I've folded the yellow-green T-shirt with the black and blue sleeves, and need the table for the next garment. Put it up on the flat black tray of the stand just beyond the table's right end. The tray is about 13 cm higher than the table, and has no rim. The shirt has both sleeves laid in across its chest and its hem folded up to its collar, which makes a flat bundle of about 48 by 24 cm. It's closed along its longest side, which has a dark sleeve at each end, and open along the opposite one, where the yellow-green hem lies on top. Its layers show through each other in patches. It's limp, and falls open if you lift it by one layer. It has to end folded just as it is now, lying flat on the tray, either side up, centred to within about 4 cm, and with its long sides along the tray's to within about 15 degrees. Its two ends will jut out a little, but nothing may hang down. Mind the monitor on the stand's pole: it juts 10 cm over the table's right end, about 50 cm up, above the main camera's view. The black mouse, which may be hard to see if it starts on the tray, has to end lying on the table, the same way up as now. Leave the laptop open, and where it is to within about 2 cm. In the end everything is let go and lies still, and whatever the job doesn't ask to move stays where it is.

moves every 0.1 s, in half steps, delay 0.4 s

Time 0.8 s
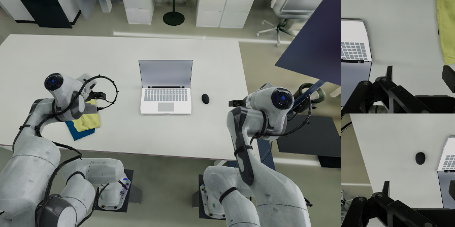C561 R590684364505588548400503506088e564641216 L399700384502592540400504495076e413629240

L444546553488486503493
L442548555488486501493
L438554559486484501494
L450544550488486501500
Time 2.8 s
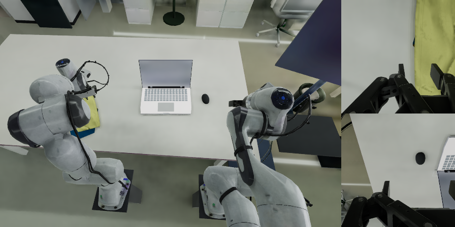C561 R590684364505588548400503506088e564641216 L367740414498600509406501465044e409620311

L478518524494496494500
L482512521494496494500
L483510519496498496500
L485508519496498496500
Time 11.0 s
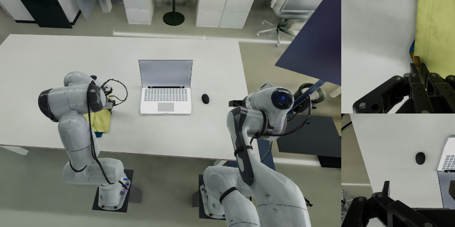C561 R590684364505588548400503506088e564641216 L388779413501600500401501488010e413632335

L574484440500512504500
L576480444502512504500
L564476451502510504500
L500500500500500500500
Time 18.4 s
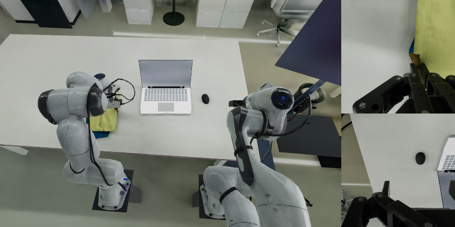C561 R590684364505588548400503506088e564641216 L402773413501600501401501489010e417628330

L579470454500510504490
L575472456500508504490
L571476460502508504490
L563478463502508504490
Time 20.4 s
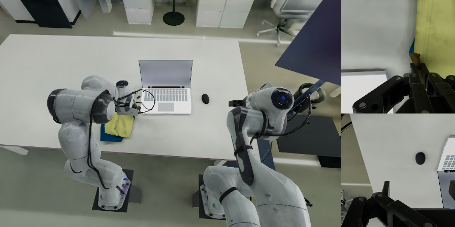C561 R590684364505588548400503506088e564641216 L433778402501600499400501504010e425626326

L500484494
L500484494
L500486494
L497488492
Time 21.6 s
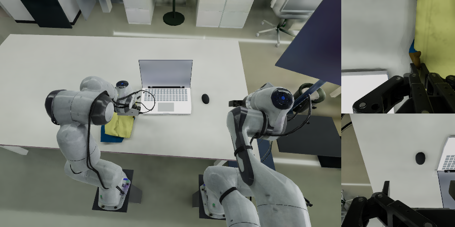C561 R590684364505588548400503506088e564641216 L434776401500600500400500503010e425625324

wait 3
R472512506498500500500 L504506502498500500514
R447524512496500500500 L510508501498500500513
R421534518492500501500 L514510501498500500513
R429530520494500502500 L514510503
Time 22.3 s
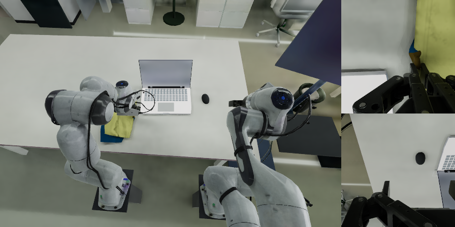C561 R590684364505588548400503506088e564641216 L433776401500600500400500503010e425625324

R426534524494502502493 L510506503
R422536528494502504493 L506502504
R412540529492502505494 L504498504
R428534526494502504500 L504498504
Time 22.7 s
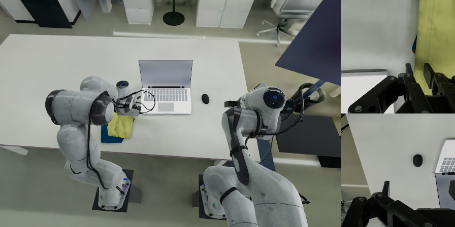C561 R584687365506589546400504505088e564641216 L434776401500600500400500503023e425625324

R426534526492502505500 L498468504
R422536528492502505500 L494440504
R412538529492500505500 L489412507
R428528526494500504500 L490420507
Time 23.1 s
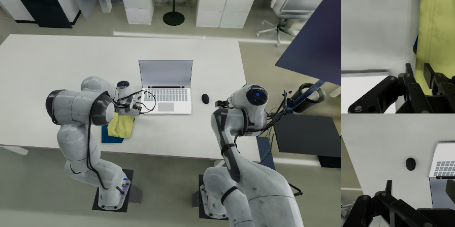C561 R573691367506590543400504505082e565638219 L435776401500600500400500503023e425625324

R424528528492500505493 L476422502504500500506
R420528528492502505493 L460430495506500500506
R408532531492502505493 L443434488506500500505
R424526528492502505500 L453450486
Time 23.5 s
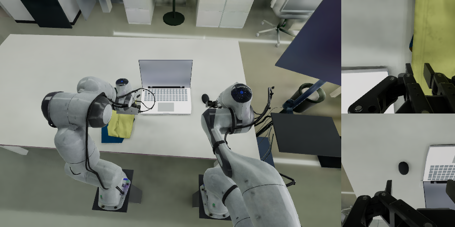C561 R563696369506591540400504504082e565634223 L433770401499600499400499503023e424623320

R420530528492502505500 L445452484506504498507
R416532531490502507500 L436452483506506498508
R406536531490502507500 L424450482506506498507
R422528528492502505500 L441458485506506498500
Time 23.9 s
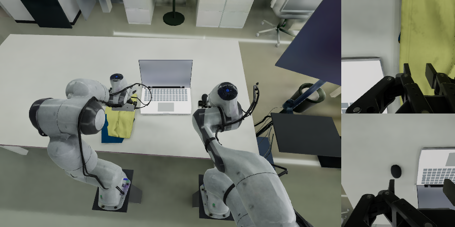C561 R553701371506592538400505504075e565630229 L428760401499600501400499502029e421619312

R418530528492502505493 L441454485506506498507
R414532529490502507493 L439452485508506499508
R404536530490502507493 L429448483508506499507
R422530526492502507500 L443456486506504500500
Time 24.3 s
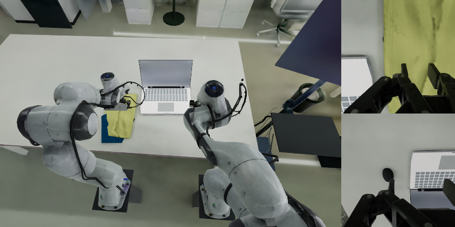C561 R543705374506594534400504504075e564625236 L418754400499600504400499502036e417617305

R418532526492502507500 L439454485506504498507
R416532527490502507500 L437450485508506499508
R406536529490502505500 L427446486508506499507
R424528526492502505500 L443456486508506499500
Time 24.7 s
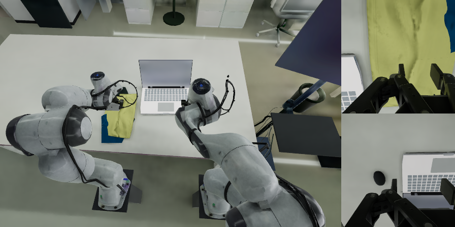C561 R534709376505595532400504504068e562622243 L410750398499600506400499502044e415616299

R424532530492502503494 L441454487508506497507
R424534534492502503494 L437452487508506499508
R419538536492502501494 L427446486508506499507
R434530533494502500500 L441454489506506500500
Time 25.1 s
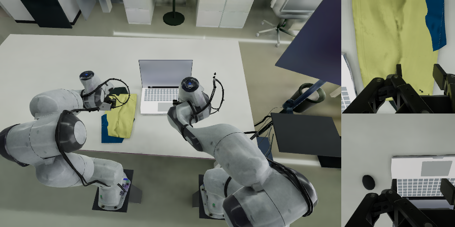C561 R521714379504596528400503503068e560618254 L399743396499600509400499502051e412615292

R431532535492502503500 L439450489508506499507
R427534538492502503500 L435448491508506499508
R417536539492502501500 L425442492508506499507
R430530533494502500500 L439450495506506502500
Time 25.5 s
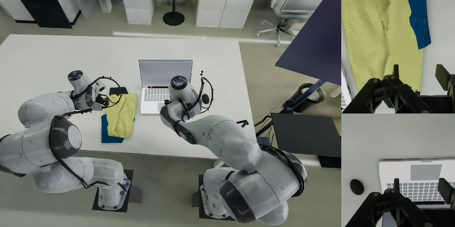C561 R510719381503597524400502503062e559616264 L389738394500599512400500503058e410615286

R426534532492502503493 L435446495508506501507
R424534532492502503493 L431444495508506501508
R416538535492502503493 L421440494508506501507
R432530527492502503500 L436448497506504502500
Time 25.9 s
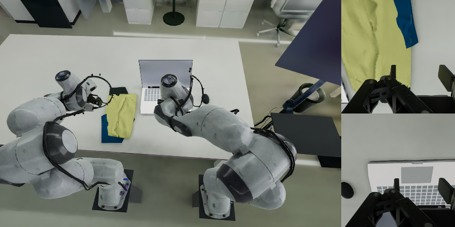C561 R501722383503598522400502503062e557616274 L381733392501599515400500503066e409615281

R428534528490502501500 L434446497506504502507
R424534528490502501500 L432444497508506501508
R412538527490504499500 L421438496508506501507
R427532520490502501500 L436448497506506502500
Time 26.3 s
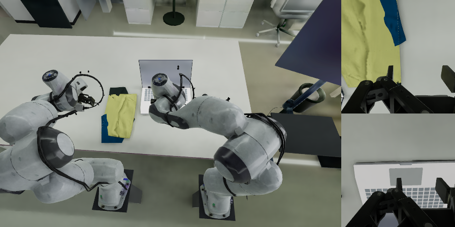C561 R489727387502598519400501503055e557617288 L370727390501598518400500504073e408616276

R423534520488502501493 L434444497508506499507
R424536524490502499493 L432442497508506499508
R414538529490502497494 L423436496510506499507
R430532524492504499500 L440446501508504499500
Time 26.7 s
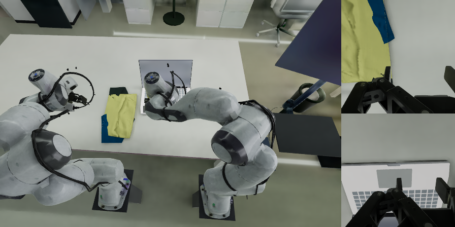C561 R479732390501599516400500503055e556620301 L360721389501598521400500504081e407616274

R428536526492504499500 L466458505506504500500
R426538530492502497500 L489470511506504498500
R418540530492502497500 L501478512504506498500
R432532525494502496500 L503480512504506498500
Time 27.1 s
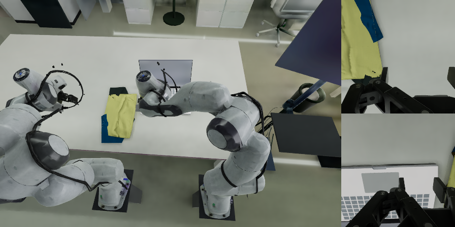C561 R470736391500599512400500502048e554625311 L351717387500597523400499505088e406617272

R428536528494504496493 L503480514504506498500
R426538530494504496493 L501478514506504498500
R422538532494504496493 L503480512504504498500
R434532527494502496500 L503486508
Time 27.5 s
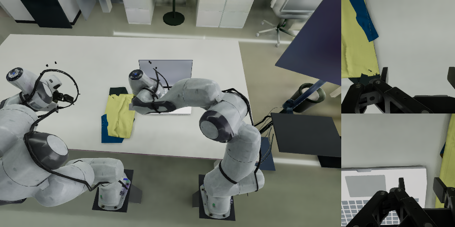C561 R459740394499600508400499502048e549631321 L347714386500597524400499504088e405617272

R440532527494502496500 L502494504
R448528524
R454524524
R460520521498502496500 L498504498
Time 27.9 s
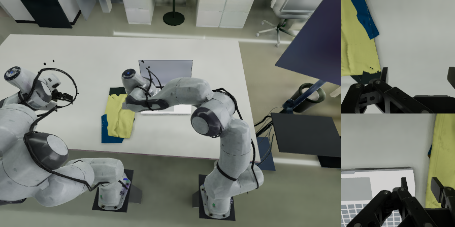C561 R449745396499600505400499502041e543640328 L347712387501597525400499506088e405617272

R465516519 L498504500
R471514516 L500504500
R477512516
R479512514500502496500
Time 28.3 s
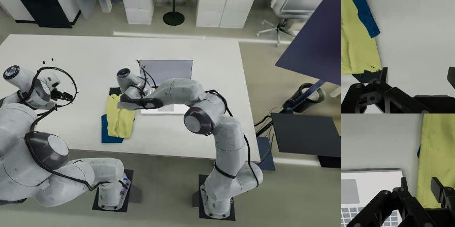C561 R440749398499600501400499502041e536648333 L347711388502597526400500507088e406617272

R481510514
R481510514 L500504500
R485508511 L500504500
R491508509 L500504500
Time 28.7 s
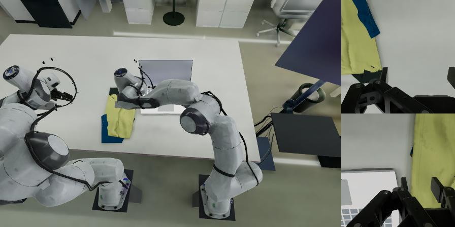C561 R436751399498600500400498502041e533652334 L347711388502597526400500507088e406617272

R497506508
R499504508
R501502508
R500502506
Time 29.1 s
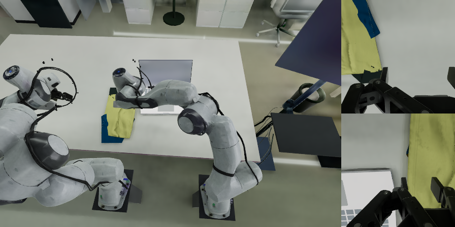C561 R433752400498600499400498503041e531655335 L347711388502597526400500507088e406617272

R498502506
R498504504
hold
hold
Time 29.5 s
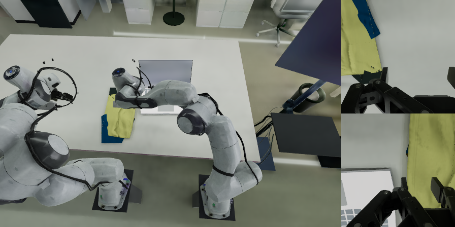C561 R433752401499600499400499503041e530656335 L347711387502597525400500507088e406617272

hold
hold
hold
hold
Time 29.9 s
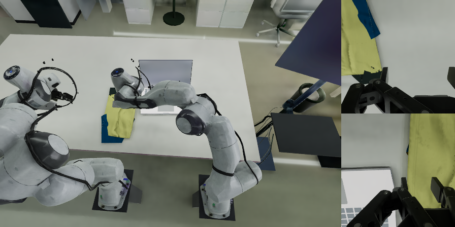C561 R433752401500600500400500503041e529657335 L347711387502597525400500507088e406617272

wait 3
R502528498
R504558500
R504578500
R500596500
R496602500
R496594500500498504500
R496566500
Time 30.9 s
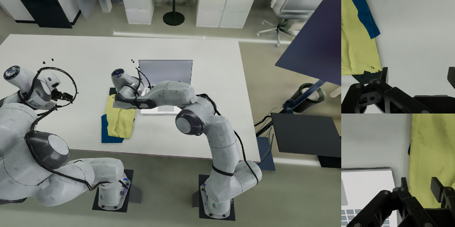C561 R433754401501600500400501503041e529658335 L347711387502597525400500507088e406617272

R494552502
R492542505
R492538505
R490536505
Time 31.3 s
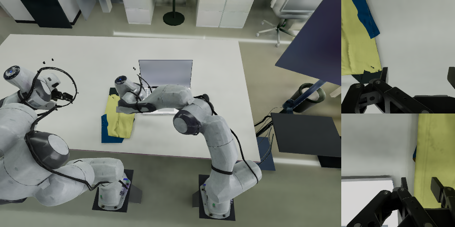C561 R434770401502600499400502503041e527664338 L347711388501597525400500507088e406617272

R490532505
R490528505
R490524507
R490524507
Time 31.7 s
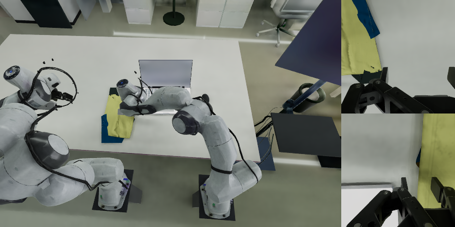C561 R435776401502600498400502503041e527667339 L347711388501597525400500507088e406617272

R490528507
R490532507
R490530507
R490526507
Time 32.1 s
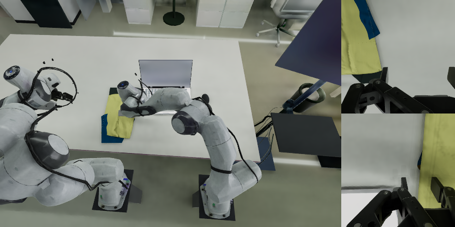C561 R435779401502600498400502503041e526669339 L347711388501597525400500507088e406617272

R490522507
R490522507
R492522505
R494520502
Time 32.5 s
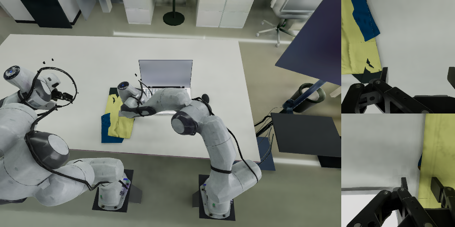C561 R435781401502600498400502503041e526669339 L347711388501597525400500507088e406617272

R496518500
R496518500
R498518500
R498518500
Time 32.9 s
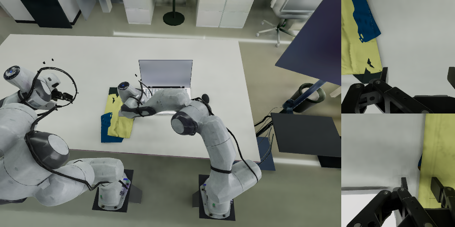C561 R434781402501600499400501503041e525670339 L347711388501597525400500507088e406617272

R498518500
R498518500
R498518500
R498518500
R498518500
R498518500
R498518500500500502460
R498518500500500502460
R498518500500500502460
R508520497498500498476
R511524493498500498490
R511524491498500498490
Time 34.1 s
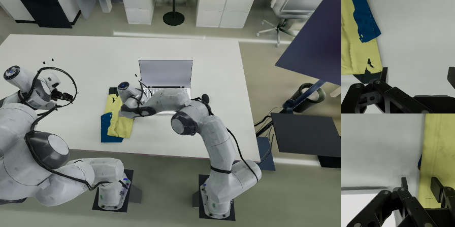C561 R433781402500600500400500503033e525670339 L347711388501597525400500507088e406617272

R511522491498500496490
R511520491
R511520491
R511520491
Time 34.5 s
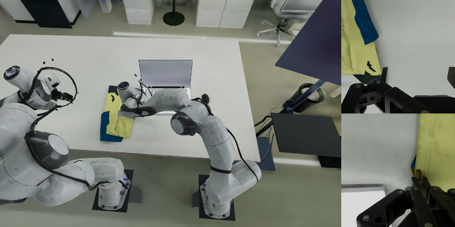C561 R432781403499600501400499503010e525670339 L347711388501597525400500507088e406617272

R511520491
R511486491498500494490
R511450491497500490490
R513416489497500486490
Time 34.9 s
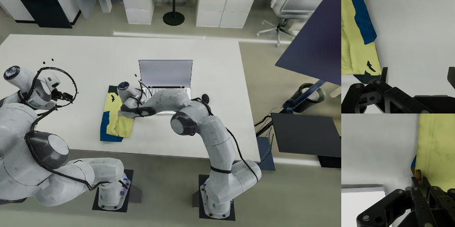C561 R432781403499600501400499503010e525670339 L347711388501597525400500507088e406617272

R513382487497500484490
R515352485497500484490
R517330481497500486490
R518326477497500486490
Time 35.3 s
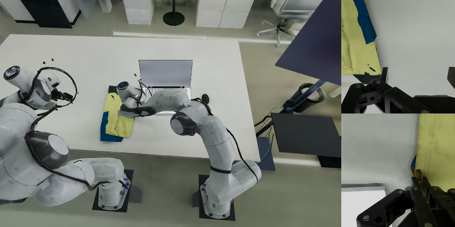C561 R432780403500600501400500503010e525670339 L347711388501597525400500507088e406617272

R522328472497498486490
R522340470495498488490
R522352470495498490490
R522366472493498492490
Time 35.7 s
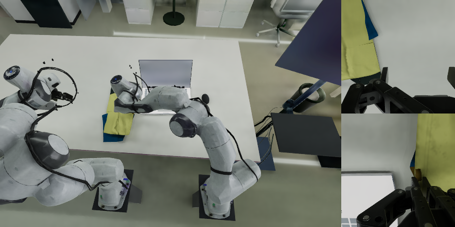C561 R433767403508600501400508503010e523666336 L347711388501597525400500507088e406617272

R522378474493496492491
R520390476494496496491
R518398477494494498491
R514406477494494500491
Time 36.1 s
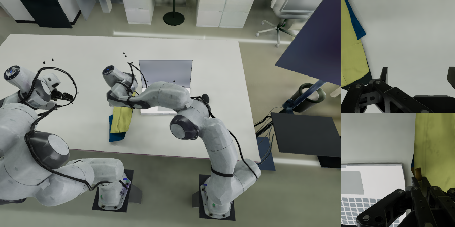C561 R435746401515599502401514504010e523659332 L347711388501597525400500507088e406617272

R514410477494494500491
R512408479494494500491
R510406479494494500491
R508392479494494500491
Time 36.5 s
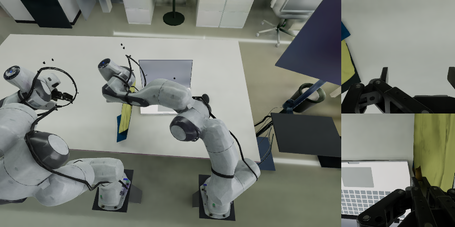C561 R437733400518598501402517505009e523656329 L347711388501597525400500507088e406617272

R506380479494494500491
R504400480494494502491
R502426480494494502491
R503454482494494502491
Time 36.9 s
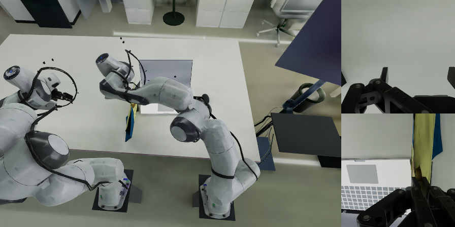C561 R438726400518598501402518505009e523655328 L347711388501597525400500507088e406617272

R505468484494494502491
R505470484492492503491
R505470482492492503491
R505470486494494502491
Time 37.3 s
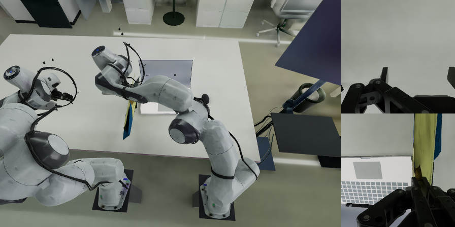C561 R438715400519598501402518506009e521655327 L347711388501597525400500507088e406617272

R505476490
R505484492
R504492496
R504500498
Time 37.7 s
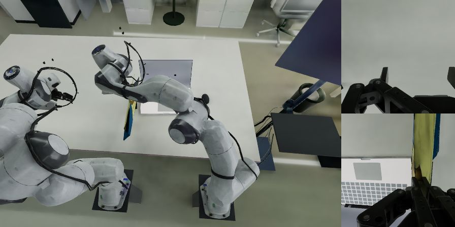C561 R438714399518598500402518504009e521655327 L347711388501597525400500507088e406617272

R504504498
R502506498
R502504500
hold
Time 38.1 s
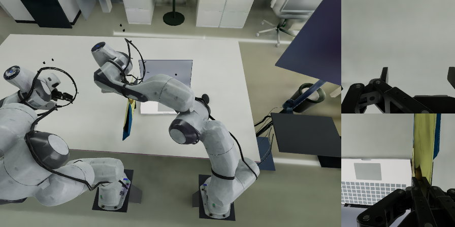C561 R439710398517599499401517502009e522653326 L347711388501597525400500507088e406617272

hold
hold
hold
R537470487502492498491
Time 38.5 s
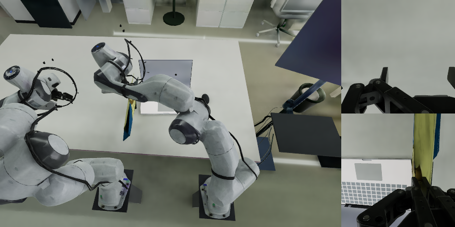C561 R439711397518598499402518502009e522653326 L347711388501597525400500507088e406617272

R574442472502484494491
R598436468502480494491
R608440468504480494491
R608456470504480494491
R582478474504484496491
